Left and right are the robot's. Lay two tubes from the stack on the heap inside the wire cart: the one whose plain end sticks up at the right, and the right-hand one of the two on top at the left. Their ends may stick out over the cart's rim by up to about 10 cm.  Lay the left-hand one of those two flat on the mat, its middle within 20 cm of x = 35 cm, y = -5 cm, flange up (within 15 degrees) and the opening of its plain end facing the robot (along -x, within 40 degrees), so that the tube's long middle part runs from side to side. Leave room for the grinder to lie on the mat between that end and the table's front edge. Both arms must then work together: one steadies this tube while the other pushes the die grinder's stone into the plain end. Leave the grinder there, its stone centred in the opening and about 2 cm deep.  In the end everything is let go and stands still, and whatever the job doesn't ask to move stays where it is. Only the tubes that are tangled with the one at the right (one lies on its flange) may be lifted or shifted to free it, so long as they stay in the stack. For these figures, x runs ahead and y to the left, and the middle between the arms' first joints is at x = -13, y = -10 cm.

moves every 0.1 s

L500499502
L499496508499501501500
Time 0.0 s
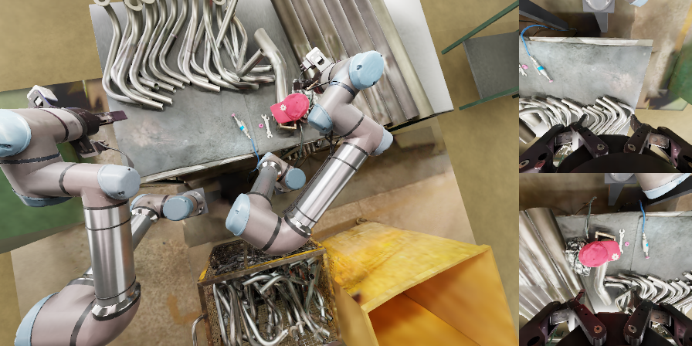C582 R565646353491587548402501479087 L388643308489587548403502475088

L499492519
L498486532498503502500
L496482547497504503500
L495479562497505503500
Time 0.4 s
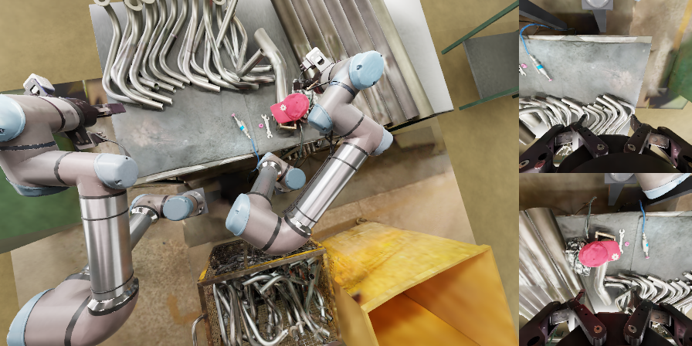C582 R565646353491587548402501479087 L387641315489588547403500477088

L493479578496506504500
L490482592495507504500
L487487606494508505500
L484496618494508505500
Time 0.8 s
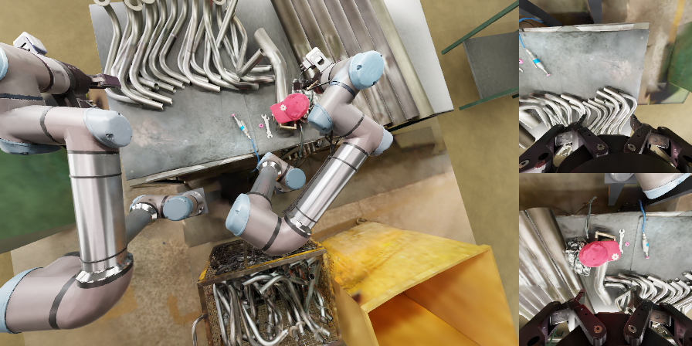C582 R565646353491587548402501479087 L385636335488589544402496482088

L480506629493509505500
L483509601495507504500
L480519607495507504500
L476531612494508504500
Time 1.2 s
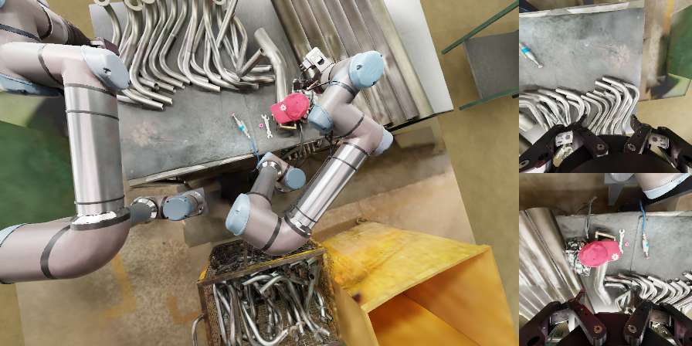C582 R565646353491587548402501479087 L381638363487591540401491489088

L471545625493509504500
L476540600495507503500
L472553604494508503500
L468566605494508503500
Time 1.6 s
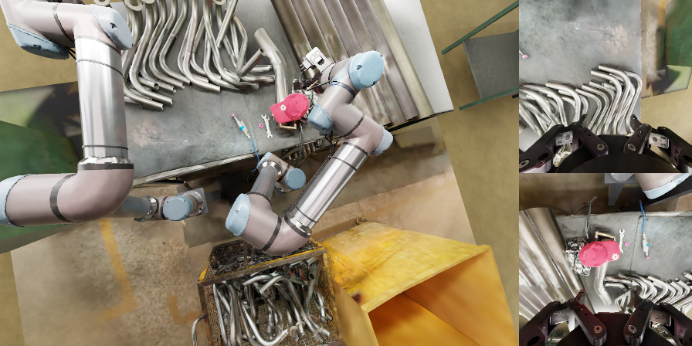C582 R565646353491587548402501479087 L376647386487592536401488496088

L474555583495507503500
L470569588495508503500
L467581589495508503500
L473567570496506502500
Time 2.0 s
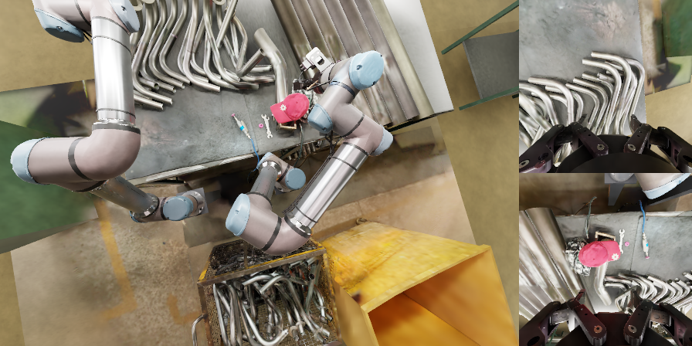C582 R565646353491587548402501479087 L370662408487594533401485503088

L469580572495507502500
L467589570495507502500
L464601570495508502500
L471582553496506502500
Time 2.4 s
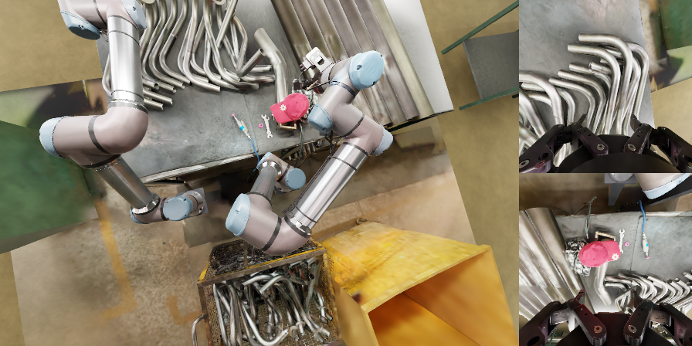C582 R565646353491587548402501479087 L361685428487595529402484510088

L471585548496506501500
L472584542496506501500
L473584538496506501500
L475580533496505501500
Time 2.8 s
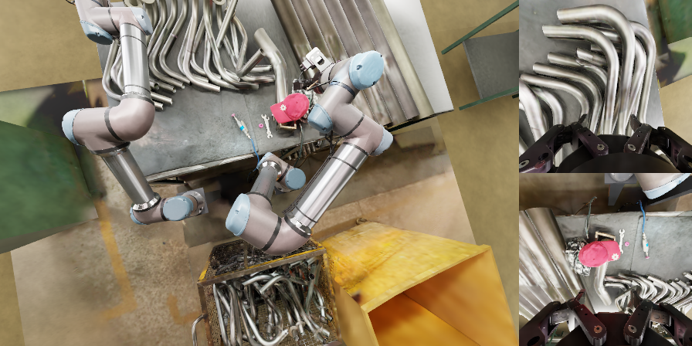C582 R565646353491587548402501479087 L355702438488595527403483515088

L479569525497504501500
L484552518498503501500
L489534511
L493520506
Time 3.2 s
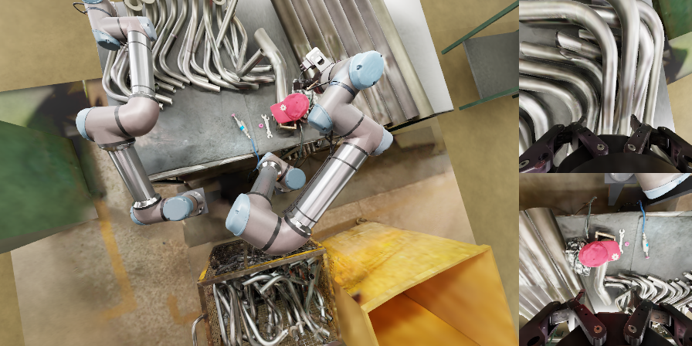C582 R565646353491587548402501479087 L351718444488596525403483518088

L496510503
L498505502
L499503501
L499501501
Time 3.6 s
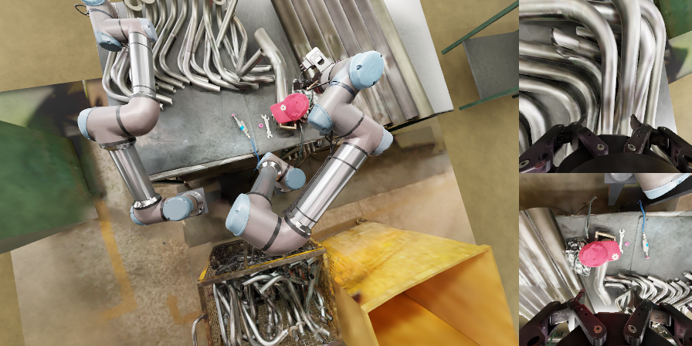C582 R565646353491587548402501479087 L350720444488596525403483519088

hold
hold
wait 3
L500506502500500500460
L499512503500500500460
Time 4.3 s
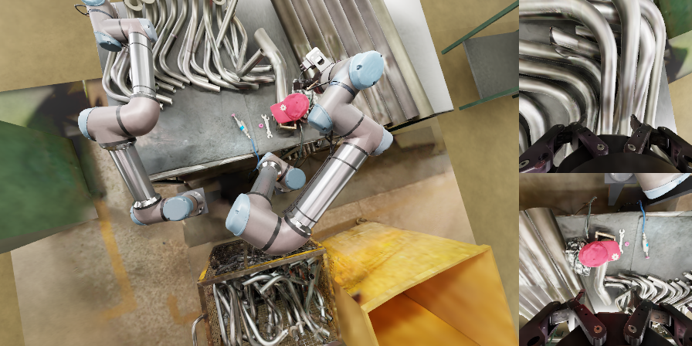C582 R565646353491587548402501479087 L350720444488596525403483519088

L499517505500500500460
L499517505
L499518506500500500467
L498520506500500500482
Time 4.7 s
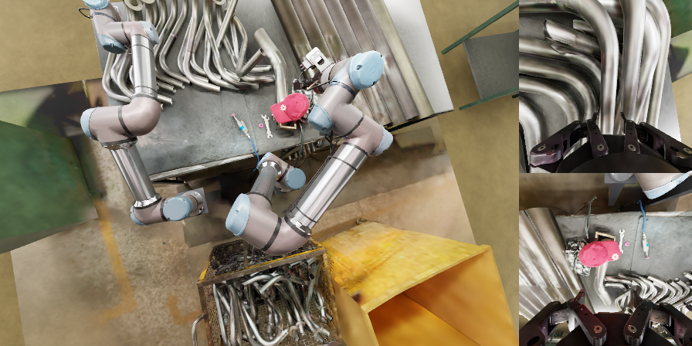C582 R565646353491587548402501479087 L350724445488596525403483519048

L498521507
L498519506
L498519506
L498520506
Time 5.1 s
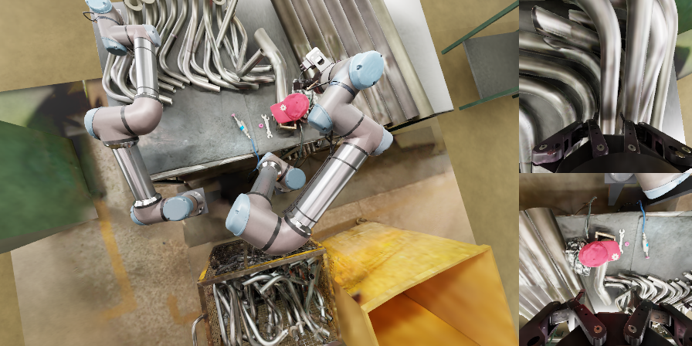C582 R565646353491587548402501479087 L349729447488596525403483519044

L498521505
L498522506
L497523506
L498520505
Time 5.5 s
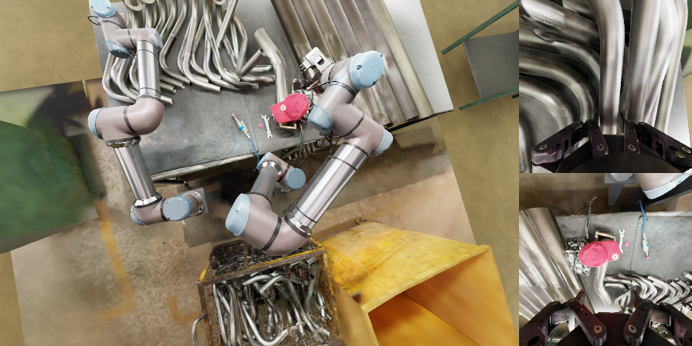C582 R565646353491587548402501479087 L349734448488596525403483519044

L498517504
L499512503
L499509502
L500505502500500500460
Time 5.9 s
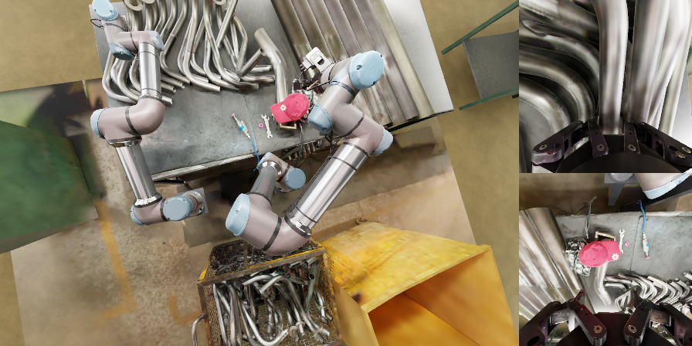C582 R565646353491587548402501479087 L348738449487596525403482519044

L500503501500500500460
L500502501500500500460
hold
L500500500500500500461
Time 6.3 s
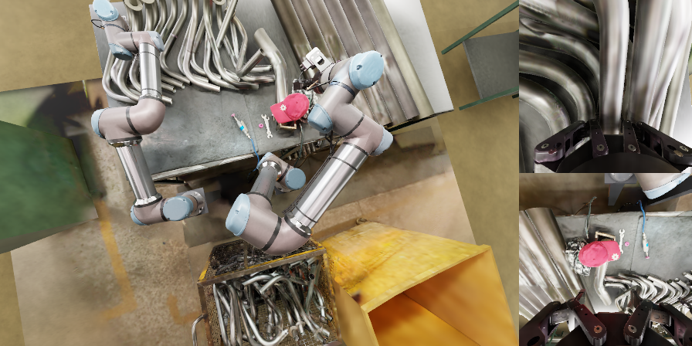C582 R565646353491587548402501479087 L348738450488596525403483519039

L500500500500500500461
L500500500500500500461
hold
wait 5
L501499500
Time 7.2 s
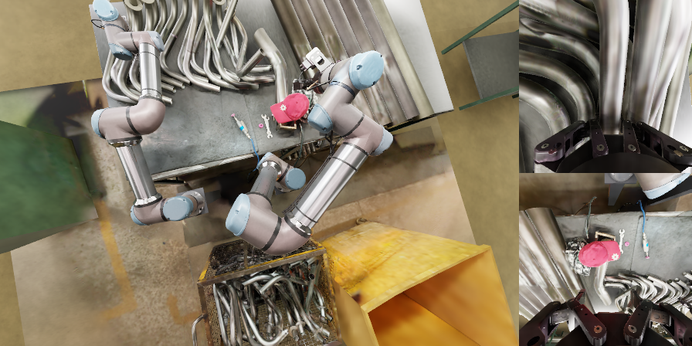C582 R565646353491587548402501479087 L348738450488596525403483519039

L501498500
L503495499
L505492499
L510484498
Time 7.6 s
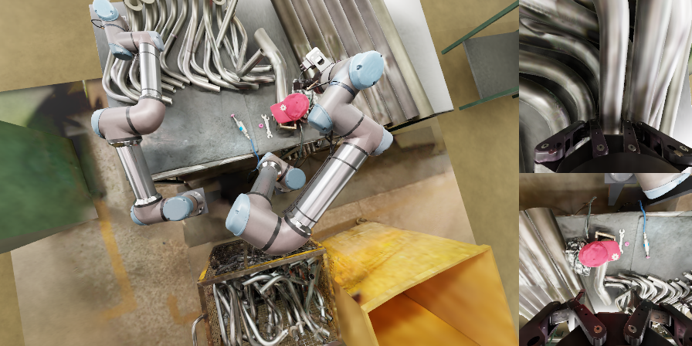C582 R565646353491587548402501479087 L348738449487596525403483519039

L515477498
L524465497
L529454497
L536443495
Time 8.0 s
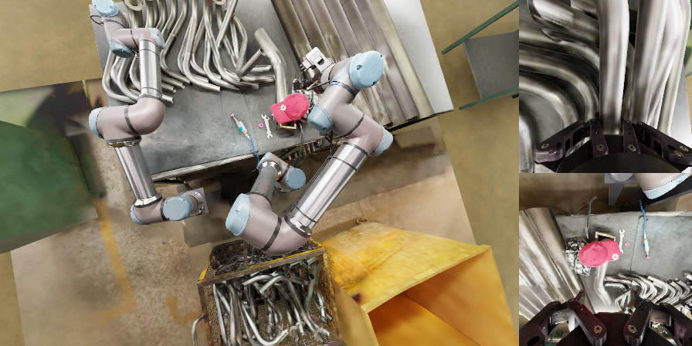C582 R565646353491587548402501479087 L352734449488596524403483519039

L543434494
L544426494
L543421494
L532437496
